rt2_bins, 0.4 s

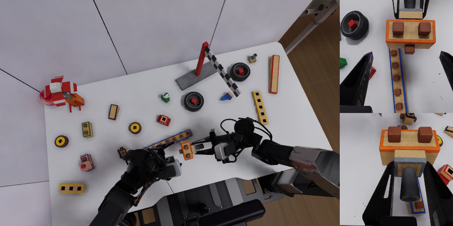R 217 -17 136, 10 95 -30, 94 0 33, 31. L 213 57 163, 25 -77 -58, -94 -4 -34, 78. Camera 177 86 823, 27 -7 -96, -26 -97 0

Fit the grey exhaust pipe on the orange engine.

0 129 128 129 109 108 142 255 123 122 127 144 113 151 39
